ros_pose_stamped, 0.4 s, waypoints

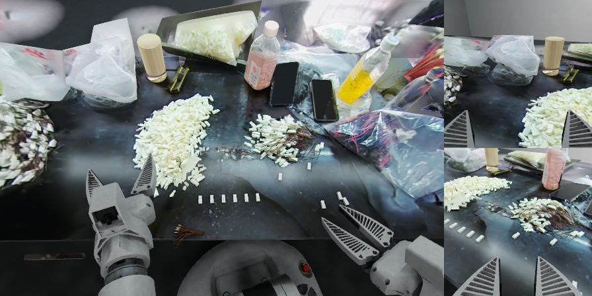R 273 -180 109, 81 17 -56, 24 -97 5, 45. L 517 254 144, 91 4 -40, 4 -100 -2, 119. Base. Camera 260 127 639, 43 -19 -88, -30 -95 5
right_pose: {position: {x: 0.2732, y: -0.1802, z: 0.1092}, orientation: {x: -0.875, y: -0.119, z: -0.468, w: 0.033}}
right_gripper: {position: 0.0449}
left_pose: {position: {x: 0.5168, y: 0.2538, z: 0.1436}, orientation: {x: -0.838, y: -0.012, z: -0.546, w: 0.019}}
left_gripper: {position: 0.1187}
base: {forward: 0.0000, left: 0.0000, turn_left: 0.000}

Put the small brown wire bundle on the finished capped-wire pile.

right_pose: {position: {x: 0.2995, y: -0.0433, z: 0.0955}, orientation: {x: -0.849, y: -0.318, z: -0.403, w: 0.127}}
right_gripper: {position: 0.0461}
base: {forward: -0.0001, left: 0.0000, turn_left: 0.000}
